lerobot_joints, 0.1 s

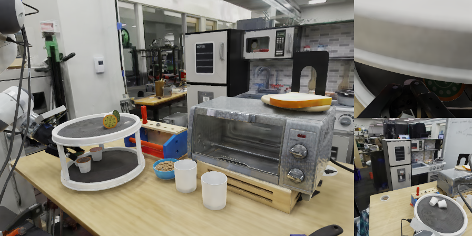R joints 49 57 6 -86 -51 100 -31, 462 354 67, 33 -74 -58, -92 -40 0, 48. Camera -31 -427 433, 81 52 -28, 53 -85 -5
{"j1.pos": 49.5, "j2.pos": 56.9, "j3.pos": 6.4, "j4.pos": -86.0, "j5.pos": -50.7, "j6.pos": 100.4, "j7.pos": -30.6, "grip.pos": 54}

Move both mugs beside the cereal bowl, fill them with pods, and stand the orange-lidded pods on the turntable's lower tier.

{"j1.pos": 49.5, "j2.pos": 56.9, "j3.pos": 6.4, "j4.pos": -86.0, "j5.pos": -50.7, "j6.pos": 100.3, "j7.pos": -30.6, "grip.pos": 81}
